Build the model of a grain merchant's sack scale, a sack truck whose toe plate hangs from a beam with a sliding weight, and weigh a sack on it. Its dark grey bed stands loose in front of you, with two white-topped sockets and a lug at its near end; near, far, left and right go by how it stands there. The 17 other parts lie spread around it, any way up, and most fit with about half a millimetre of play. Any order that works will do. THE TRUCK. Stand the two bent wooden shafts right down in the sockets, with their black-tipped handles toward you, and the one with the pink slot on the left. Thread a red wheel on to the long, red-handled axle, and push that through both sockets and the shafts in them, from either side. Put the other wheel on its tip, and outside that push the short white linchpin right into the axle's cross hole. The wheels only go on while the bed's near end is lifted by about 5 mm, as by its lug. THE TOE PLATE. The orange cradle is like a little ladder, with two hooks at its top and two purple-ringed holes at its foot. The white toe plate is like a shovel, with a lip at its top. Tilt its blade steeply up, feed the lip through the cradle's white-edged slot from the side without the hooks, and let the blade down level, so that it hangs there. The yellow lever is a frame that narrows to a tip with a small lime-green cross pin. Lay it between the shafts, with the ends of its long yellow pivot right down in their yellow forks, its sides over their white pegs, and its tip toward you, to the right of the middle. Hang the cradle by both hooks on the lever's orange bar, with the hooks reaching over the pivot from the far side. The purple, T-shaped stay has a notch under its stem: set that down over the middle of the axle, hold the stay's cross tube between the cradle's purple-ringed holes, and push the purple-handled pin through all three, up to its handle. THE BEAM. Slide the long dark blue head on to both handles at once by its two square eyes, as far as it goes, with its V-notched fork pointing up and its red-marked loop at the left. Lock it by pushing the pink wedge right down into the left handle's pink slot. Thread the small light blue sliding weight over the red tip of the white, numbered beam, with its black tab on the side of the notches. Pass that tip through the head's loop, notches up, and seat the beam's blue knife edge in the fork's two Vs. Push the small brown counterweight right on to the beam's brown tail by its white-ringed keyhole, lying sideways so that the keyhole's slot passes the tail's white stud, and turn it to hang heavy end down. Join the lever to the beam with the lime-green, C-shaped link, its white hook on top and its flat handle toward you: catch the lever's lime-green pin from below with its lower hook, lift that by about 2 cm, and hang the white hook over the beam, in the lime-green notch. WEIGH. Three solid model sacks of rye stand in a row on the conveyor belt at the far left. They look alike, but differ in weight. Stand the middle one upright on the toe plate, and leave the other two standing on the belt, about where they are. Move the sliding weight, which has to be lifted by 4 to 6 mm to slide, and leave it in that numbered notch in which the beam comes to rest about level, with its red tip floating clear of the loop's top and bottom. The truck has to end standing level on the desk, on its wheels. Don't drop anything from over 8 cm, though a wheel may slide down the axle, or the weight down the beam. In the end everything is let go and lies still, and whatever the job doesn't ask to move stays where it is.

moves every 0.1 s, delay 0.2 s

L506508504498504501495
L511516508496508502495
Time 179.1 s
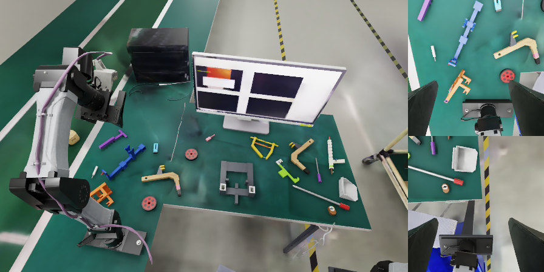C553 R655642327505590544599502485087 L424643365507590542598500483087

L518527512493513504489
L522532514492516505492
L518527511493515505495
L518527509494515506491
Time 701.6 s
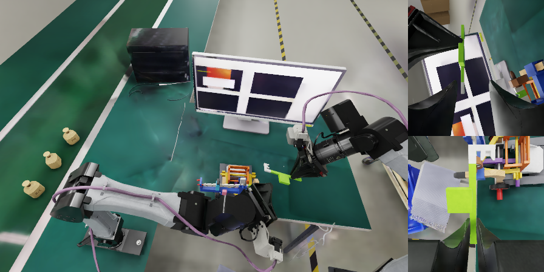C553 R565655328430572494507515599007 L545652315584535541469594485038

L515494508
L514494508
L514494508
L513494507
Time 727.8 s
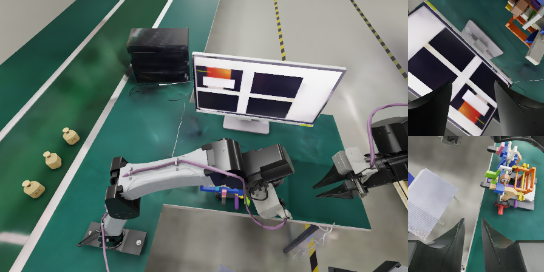C553 R571639309418557494486490598020 L537644336544576548424560475051

L485510535494484493500
L485510535494484493500
L483512535494483493500
L482512534494483493500
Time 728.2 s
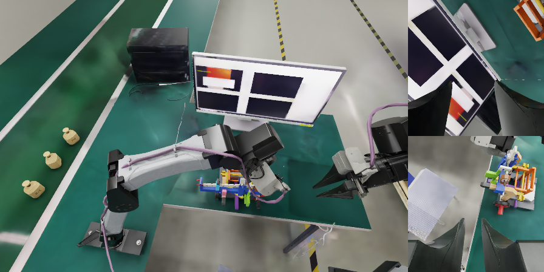C553 R571639309418557494486490598020 L532647351541575552435564458051

L481512534494484492500
L488509521495489494500
L486509520495489494500
L484510523495487493500
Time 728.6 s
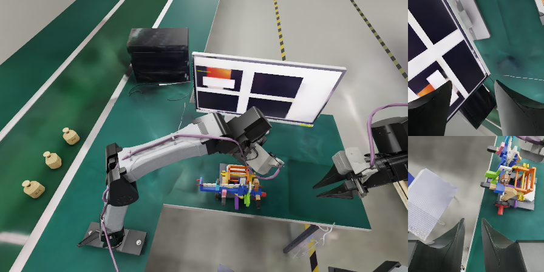C553 R571639309418557494486490598020 L526649362537575555446566447051

L480512529495485492500
L484510522496488494500
L484510520496488494500
L482510522496487493500
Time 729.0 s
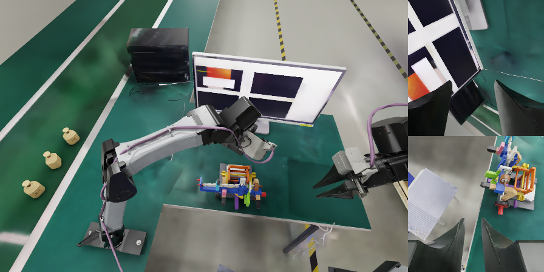C553 R571639309418557494486490598020 L520651371534574558457567439051

L477511527496485492500
L482509521496488494500
L481509519496489493500
L480510520497488492500
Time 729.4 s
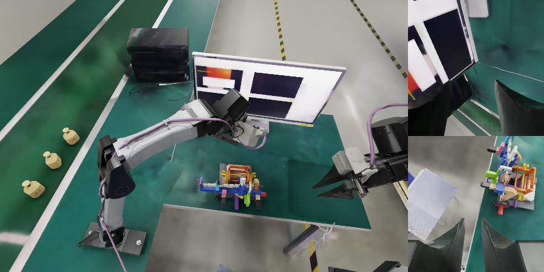C553 R571639309418557494486490598020 L513654380530574561470568433051

L475513524496486492500
L480510518497488494500
L480510517497488493500
L477511518497487492500
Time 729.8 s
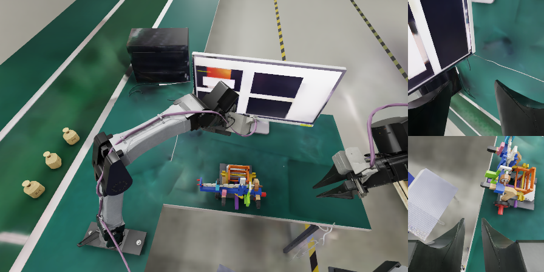C553 R571639309418557494486490598020 L504656389525573563485568428051

L471512522497485491500
L477510517497488493500
L478510515497489493500
L476510516498488492500
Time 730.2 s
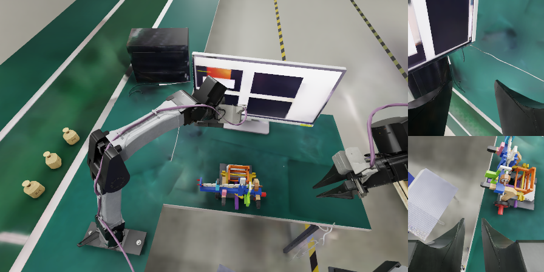C553 R571639309418557494486490598020 L496659396521572566499567426051

L470512519498486491500
L476510514498488493500
L476510512498489493500
L474511513498488492500
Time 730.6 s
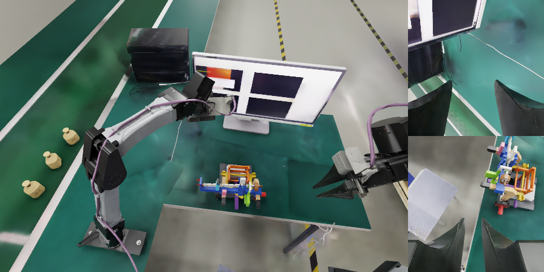C553 R571639309418557494486490598020 L486661402517571568513567427051

L468512515498486491500
L475510512499488492500
L476510510499488492500
L473510510499488491500
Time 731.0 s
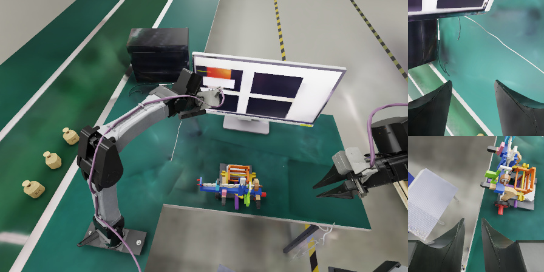C553 R571639309418557494486490598020 L476663408512571570526565429051

L466511512499486491500
L473510509499489492500
L474511508499489492500
L472511508499488491500
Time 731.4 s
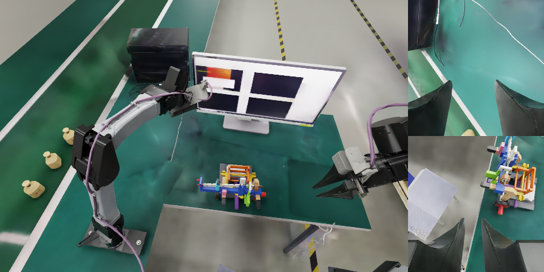C553 R571639309418557494486490598020 L466666412507570572540564434051

L466512509500486491500
L473510506500488492500
L474510504500489492500
L471510504500488491500
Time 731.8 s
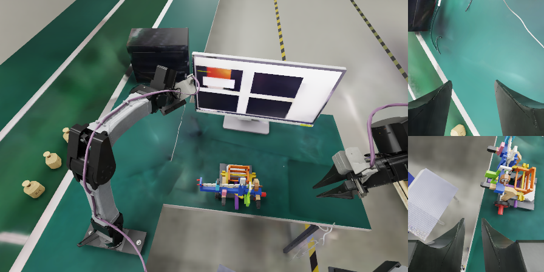C553 R571639309418557494486490598020 L457668415503569573550562439051

L463511505501486491500
L472510504500489492500
L473511502500489492500
L471511502501488491500
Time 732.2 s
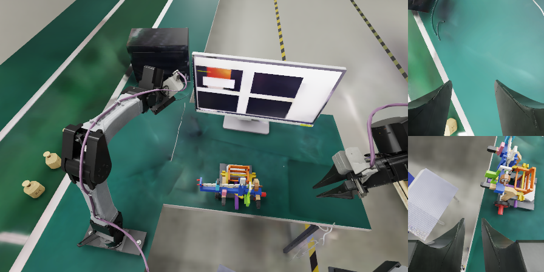C553 R571639309418557494486490598020 L446670417498568574561559448051

L464513501501486491500
L473511501501489492500
L474510499501489492500
L471510498502488491500
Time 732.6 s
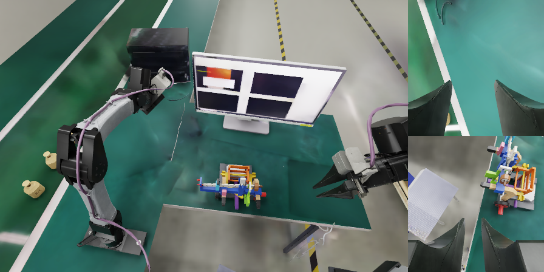C553 R571639309418557494486490598020 L433673418492567574572555459051

L463511498502486491500
L472510498502489492500
L473511496502489492500
L471511495502489491500
